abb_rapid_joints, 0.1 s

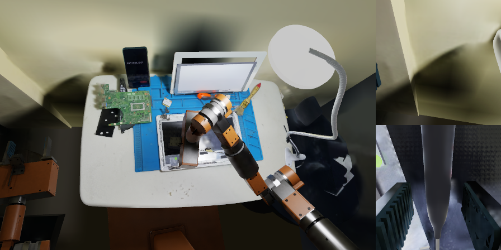R joints 138 -100 -119 -76 18 122 -40, 408 -71 25, -1 -1 -100, 97 -24 -1, 33. L joints -65 -90 103 -130 22 37 -18, 466 385 84, 94 -1 -34, 0 -100 3, 88. Camera 286 59 806, 24 -19 -95, -16 -98 15
T_ROB_R: MoveAbsJ [137.7,-100.0,-119.4,-75.7,17.7,121.8,-39.7], vmax, fine, tool0;
T_ROB_R: g_MoveTo 33.5;
T_ROB_L: MoveAbsJ [-65.1,-89.6,103.4,-130.4,21.7,37.0,-18.5], vmax, fine, tool0;
T_ROB_L: g_MoveTo 88.0;

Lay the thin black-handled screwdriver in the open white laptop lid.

T_ROB_R: MoveAbsJ [138.9,-100.7,-118.4,-78.6,18.0,125.9,-38.8], vmax, fine, tool0;
T_ROB_R: g_MoveTo 33.8;
